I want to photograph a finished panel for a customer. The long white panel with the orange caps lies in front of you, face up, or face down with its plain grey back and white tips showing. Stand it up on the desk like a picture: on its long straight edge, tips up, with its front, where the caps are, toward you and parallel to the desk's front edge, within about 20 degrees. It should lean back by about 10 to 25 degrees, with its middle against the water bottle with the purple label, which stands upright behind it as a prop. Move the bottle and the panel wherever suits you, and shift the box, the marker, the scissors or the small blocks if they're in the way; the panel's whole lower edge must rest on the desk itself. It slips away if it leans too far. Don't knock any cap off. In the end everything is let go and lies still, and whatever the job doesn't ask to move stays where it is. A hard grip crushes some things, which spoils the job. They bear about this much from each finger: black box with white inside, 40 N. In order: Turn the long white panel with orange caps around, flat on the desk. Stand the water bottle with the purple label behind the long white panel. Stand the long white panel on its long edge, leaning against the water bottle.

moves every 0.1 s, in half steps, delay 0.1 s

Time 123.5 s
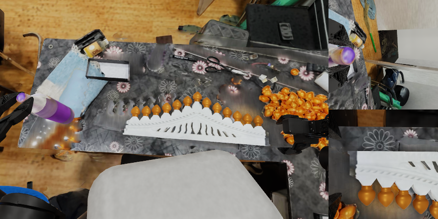C576 R610716275480598502507500600093e604642191 L389657302547533582588494453032e419659193

L627500609506520485490e508516562
L648496610506524485490e508514568
L664488608506526488490e510512571
L679484598504528489490e513510574
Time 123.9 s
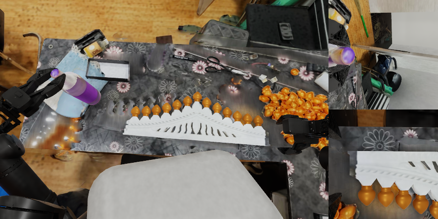C576 R610716275480598502507500600093e604642191 L414659323559526577581487442032e420662205

L692480588504530492490e514506576
L701478574503530495490e515502574
L704476558504530499490e517500573
L703476538504530505490e517496570
